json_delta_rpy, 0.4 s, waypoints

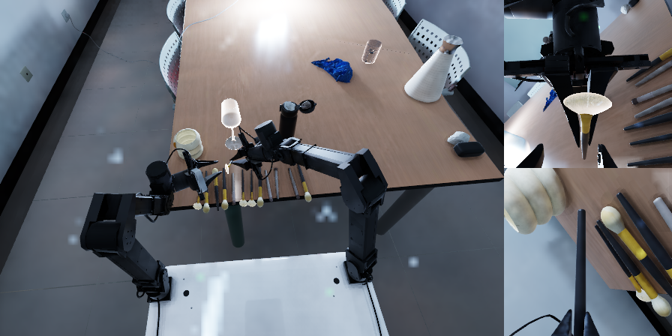R 377 55 132, 26 77 -58, -62 -33 -71, 7. L 330 114 164, 36 -93 -3, -61 -21 -76, 35. Camera -179 22 881, 57 -3 -82, -8 -100 -2

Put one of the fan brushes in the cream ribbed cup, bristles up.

{"right": {"position": {"x": 0.7, "y": 3.2, "z": 6.3}, "rotation": {"roll": 0.9, "pitch": -0.8, "yaw": 0.4}, "grip": 0.00}, "left": {"position": {"x": -1.4, "y": -0.3, "z": -1.1}, "rotation": {"roll": 0.1, "pitch": 0.2, "yaw": -0.3}, "grip": 0.39}}
